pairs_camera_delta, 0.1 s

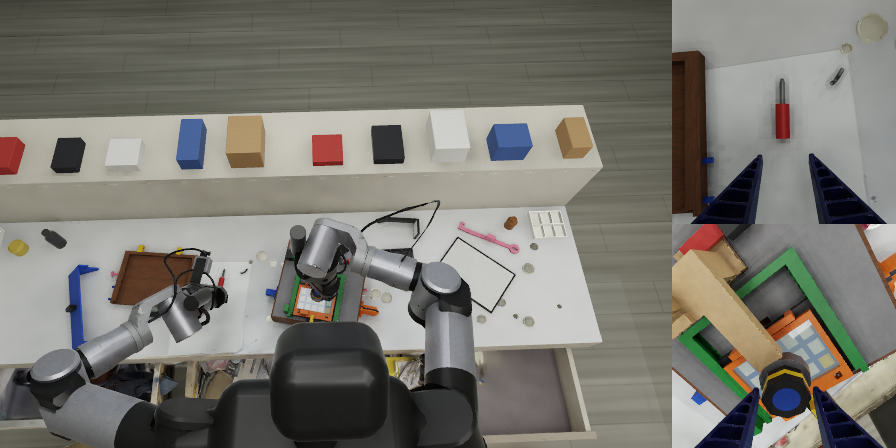R -48 183 1250, -2 42 91, 71 64 -29, 44. L -347 188 1322, 6 -8 99, 99 11 -5, 39. Camera 1341, 1 -42 -91

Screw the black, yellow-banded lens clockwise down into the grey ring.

R: rotation rx=+0.7 ry=-10.6 rz=-22.7 grip=+1 | L: position x=+0 y=+0 z=+0 grip=+1
